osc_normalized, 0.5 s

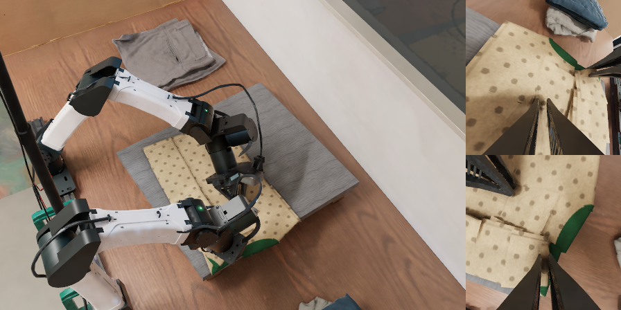R 303 -229 112, 36 18 -91, 43 -90 -1, 11. L 377 -129 100, -1 -70 -71, -86 -35 36, 12. Camera 26 -756 1221, 29 54 -79, 88 -47 0

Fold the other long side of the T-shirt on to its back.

[-0.011, -0.001, 0.054, 0.011, -0.237, 0.000, 1.00, -0.001, -0.003, 0.002, 0.000, 0.000, 0.000, 0.75]
